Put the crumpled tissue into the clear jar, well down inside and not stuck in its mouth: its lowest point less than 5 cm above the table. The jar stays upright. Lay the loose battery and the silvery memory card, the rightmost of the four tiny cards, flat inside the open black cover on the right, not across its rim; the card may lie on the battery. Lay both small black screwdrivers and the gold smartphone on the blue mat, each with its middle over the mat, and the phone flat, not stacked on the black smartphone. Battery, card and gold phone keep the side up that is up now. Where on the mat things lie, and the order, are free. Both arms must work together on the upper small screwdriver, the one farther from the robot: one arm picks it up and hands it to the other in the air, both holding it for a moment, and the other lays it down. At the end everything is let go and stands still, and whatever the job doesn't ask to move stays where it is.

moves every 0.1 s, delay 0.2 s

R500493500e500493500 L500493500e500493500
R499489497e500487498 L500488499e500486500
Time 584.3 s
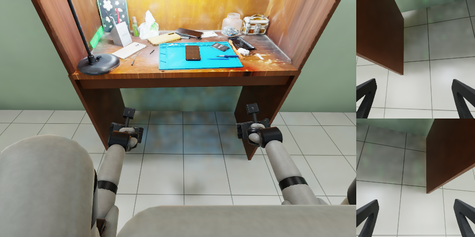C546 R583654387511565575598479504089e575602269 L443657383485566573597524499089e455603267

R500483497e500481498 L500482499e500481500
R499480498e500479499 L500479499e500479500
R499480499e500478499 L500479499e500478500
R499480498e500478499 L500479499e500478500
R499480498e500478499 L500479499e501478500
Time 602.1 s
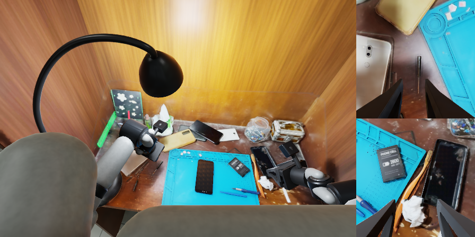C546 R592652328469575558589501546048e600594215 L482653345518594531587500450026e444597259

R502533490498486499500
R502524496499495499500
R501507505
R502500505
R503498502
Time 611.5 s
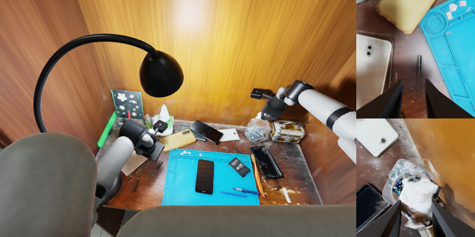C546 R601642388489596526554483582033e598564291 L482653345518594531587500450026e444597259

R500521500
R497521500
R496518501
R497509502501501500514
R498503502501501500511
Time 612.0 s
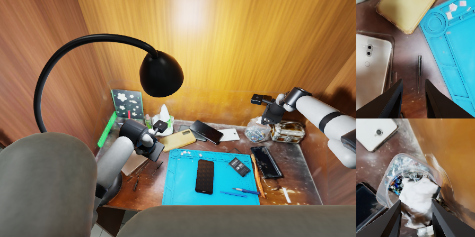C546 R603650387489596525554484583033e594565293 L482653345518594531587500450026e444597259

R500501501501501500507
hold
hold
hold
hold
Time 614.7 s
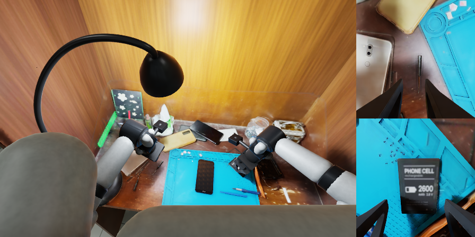C546 R572670340489599512578501562066e604585267 L482653345518594531587500450026e444597259

R499497503
R499497503
R499496504
R499497503
R499498501
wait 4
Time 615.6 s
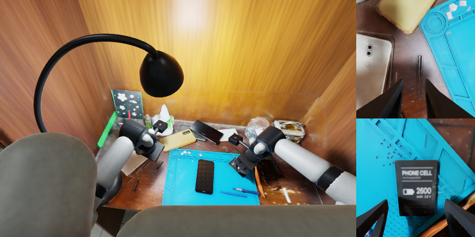C546 R572669341489599513578501562067e604585267 L482653345518594531587500450026e444597259

R501505501
R501510502499499500500
R500512500
R498510499
R495507499
R496507497
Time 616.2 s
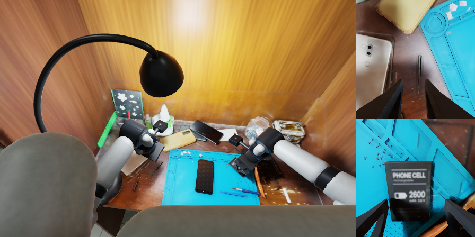C546 R573672342490599514578499562067e603586268 L482653345518594531587500450026e444597259

R497504497499499501495
R497503497499499501495
R498502497499500501492
R499502497499500500492
R498502497499500500492
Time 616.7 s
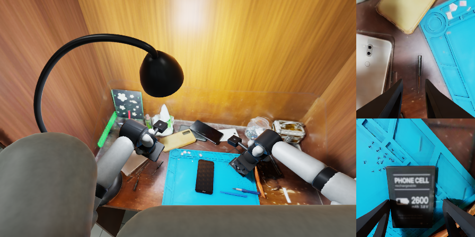C546 R572673343489598514578499563061e602586268 L482653345518594531587500450026e444597259

R499501497499500500492
R500501498499500500492
R500500498499500500492
R500501498499500500495
R500501498499500500495
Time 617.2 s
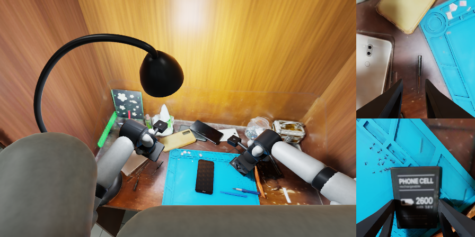C546 R572673343489598514578499563051e602586268 L482653345518594531587500450026e444597259

R500501498499500500506
hold
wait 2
R500492499
R501483499
R513476502500507501500
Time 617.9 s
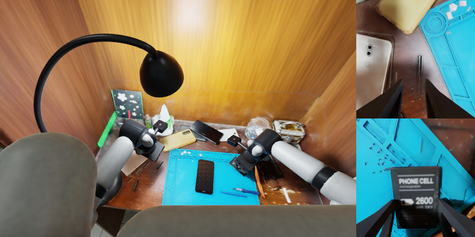C546 R572673342489598514578500563050e602586268 L482653345518594531587500450026e444597259

R527473504501514501500
R548481505502522499500
R555493500501527499500
R551503496499527500500
R544506498499525501500
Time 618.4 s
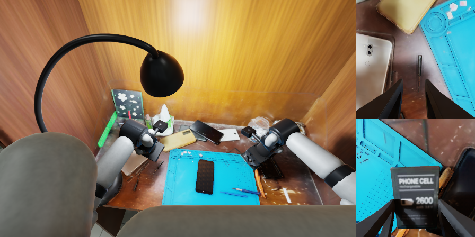C546 R586663345492598517590500544050e604586265 L482653345518594531587500450026e444597259

R524509501500516502500
R512511502501508501500
R501506502e500499502
R500500504e502497501
R499497504
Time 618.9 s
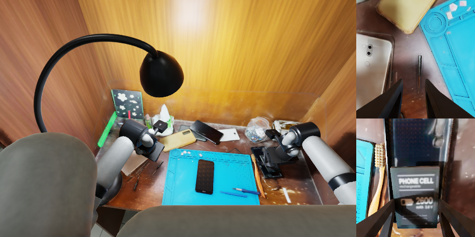C546 R602668343496599516599502514050e601591262 L482653345518594531587500450026e444597259

R504496503
R503496504
R503496504
R502497503
R501497502
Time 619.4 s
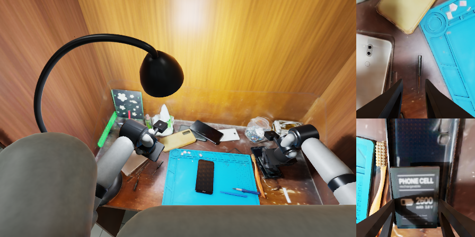C546 R601669343495599516599502514050e601591262 L482653345518594531587500450026e444597259

R500498501
hold
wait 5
R503505501
R505511502
R504514500
